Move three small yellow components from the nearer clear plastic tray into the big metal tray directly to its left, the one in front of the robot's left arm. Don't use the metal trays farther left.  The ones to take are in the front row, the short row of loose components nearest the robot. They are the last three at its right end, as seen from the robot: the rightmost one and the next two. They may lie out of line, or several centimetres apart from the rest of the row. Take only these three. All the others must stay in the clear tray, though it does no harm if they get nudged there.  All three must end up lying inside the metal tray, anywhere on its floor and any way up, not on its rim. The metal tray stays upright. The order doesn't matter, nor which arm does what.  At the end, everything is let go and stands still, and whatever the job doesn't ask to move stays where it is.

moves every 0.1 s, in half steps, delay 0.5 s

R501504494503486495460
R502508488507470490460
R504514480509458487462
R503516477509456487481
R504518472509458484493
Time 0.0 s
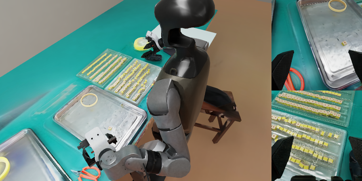C548 R511645456422561514520504598083e570625414 L465643322452558566579495561082e531625296

R505518471510458485500
R505518471510456485500
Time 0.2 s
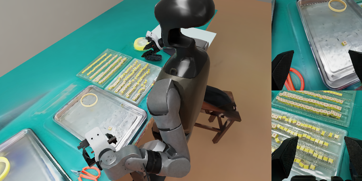C548 R511645455422562509513502599049e570624415 L465643322452558566579495561082e531625296

R505518471509456487500
R506520472509456487500
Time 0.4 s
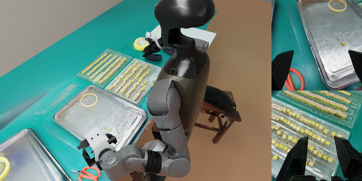C548 R511646453424564503503499600034e571622416 L465643322452558566579495561082e531625296

R505520469511458488500
R505518469512458486500
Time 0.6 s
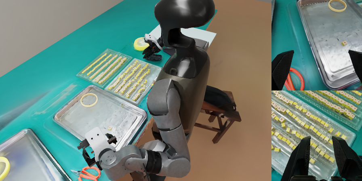C548 R512648451427568495490497599031e572621418 L465643322452558566579495561082e531625296

R505518469512456486500e498476520
R506518472512456486500e495472522
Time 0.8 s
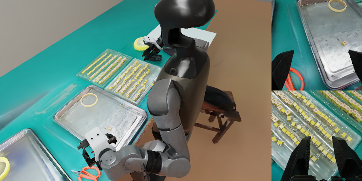C548 R512650448431571487477495597031e572620419 L465643322452558566579495561082e531625296

R505518469507456488500
R502518467507458488500
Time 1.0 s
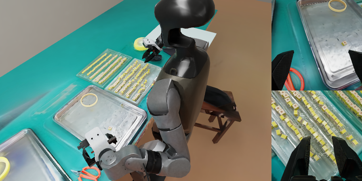C548 R513652445437575479461494592031e572618420 L465643322452558566579495561082e531625296

R506518472509458487500
R509518475510458485500
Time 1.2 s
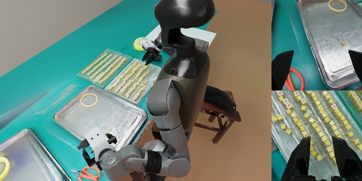C548 R513654442445579474449492586031e572617421 L465643322452558566579495561082e531625296

R508516477509458487500e483478518
R505510487507472490500e490476518
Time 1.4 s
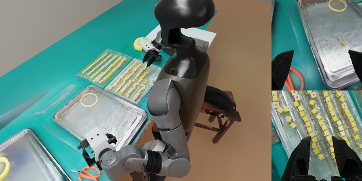C548 R514655440450582470440493580031e571615423 L465643322452558566579495561082e531625296

R506510485505474491500
R502510483504474493500
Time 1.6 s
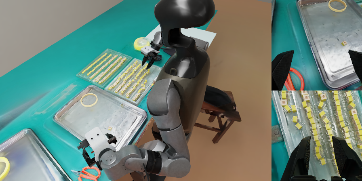C548 R514657436459584465428494569031e569615424 L465643322452558566579495561082e531625296

R500504491506476494500
R504506493507474492500
